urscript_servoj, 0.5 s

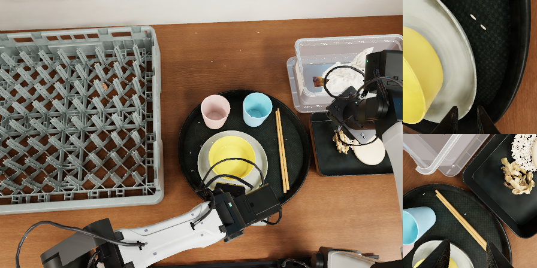R joints -8 82 78 -65 -2 42, 317 -286 209, 37 -2 -93, -71 -65 -27, 29. L joints -68 97 59 -40 -23 35, 181 -36 67, 42 -5 -90, -88 19 -43, 17. Camera 28 28 885, 37 -1 -93, -5 -100 0
servoj([-0.1341, 1.4307, 1.3594, -1.1331, -0.0264, 0.7365]) # right
rq_move(174) # right
servoj([-1.1919, 1.6898, 1.0280, -0.6954, -0.3958, 0.6186]) # left
rq_move(209) # left

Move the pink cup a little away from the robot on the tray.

servoj([-0.1373, 1.4102, 1.3608, -1.1324, -0.0314, 0.7263]) # right
servoj([-1.1081, 1.3616, 1.1176, -1.0714, -0.3494, 0.7014]) # left
rq_move(208) # left
